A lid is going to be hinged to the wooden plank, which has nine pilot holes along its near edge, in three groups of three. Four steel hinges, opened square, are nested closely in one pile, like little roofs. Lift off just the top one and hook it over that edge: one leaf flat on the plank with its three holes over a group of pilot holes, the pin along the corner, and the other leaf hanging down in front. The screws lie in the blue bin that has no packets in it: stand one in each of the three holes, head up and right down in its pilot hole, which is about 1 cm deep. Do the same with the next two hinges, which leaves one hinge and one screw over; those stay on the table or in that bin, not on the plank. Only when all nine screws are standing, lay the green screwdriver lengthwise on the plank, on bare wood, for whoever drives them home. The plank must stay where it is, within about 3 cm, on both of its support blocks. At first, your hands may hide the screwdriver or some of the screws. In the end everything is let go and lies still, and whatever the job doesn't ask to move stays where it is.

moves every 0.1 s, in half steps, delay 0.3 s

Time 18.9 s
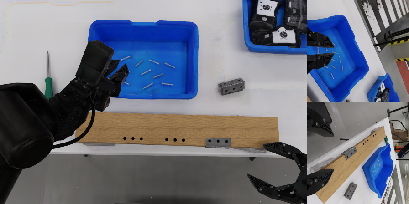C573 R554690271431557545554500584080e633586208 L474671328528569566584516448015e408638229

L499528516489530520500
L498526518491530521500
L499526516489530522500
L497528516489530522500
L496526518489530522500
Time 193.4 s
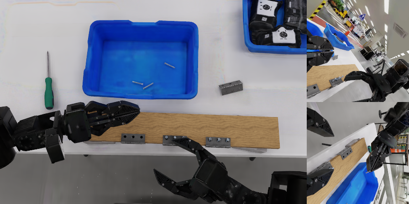C573 R498688274427550548555500584080e618619220 L485672299596512525512563423003e388619232

L497510469469484483500e496504464
L497514469469484483500e498506463
L498518471469482483500
L502520474469482481500
L505530477469484483500
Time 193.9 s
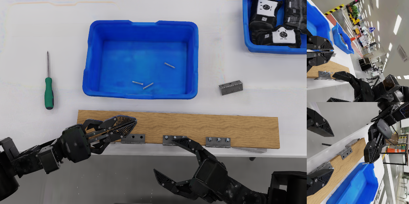C573 R498688274427550548555500584080e618619220 L483672291593506537533536413003e386619224

L504532482472486486500
L503528488482490490500
L503524495489494495500
L504520499492496498500
L504518501494498499500
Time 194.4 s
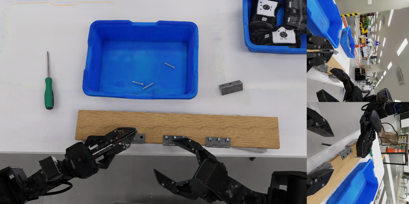C573 R498688274427550548555500584080e618619220 L483678287587504549549508413003e387622218

L504518499497498497500
L504516501497496497500
L504514501
L500510500
L500506500
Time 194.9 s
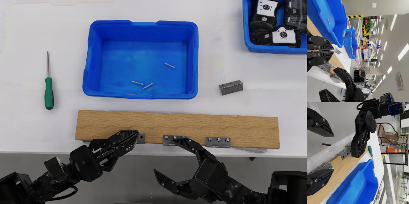C573 R498688274427550548555500584080e618619220 L484683287585505552552502415003e390625217

L500504500
hold
hold
hold
hold
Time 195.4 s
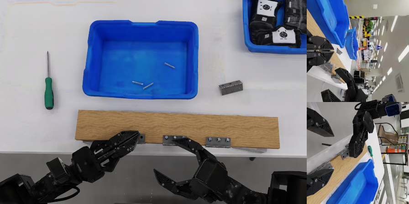C573 R498688274427550548555500584080e618619220 L484685287585505553553501415003e391626217

hold
L502504498
L502508498
L500510498
L500510498
L500506500
L500504500
hold
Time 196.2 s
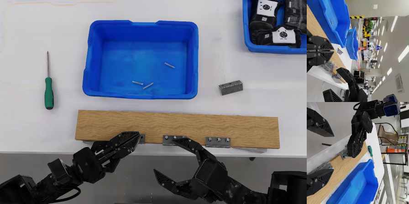C573 R498688274427550548555500584080e618619220 L484686286585505553553500415003e392627216

L500502500
hold
hold
hold
hold
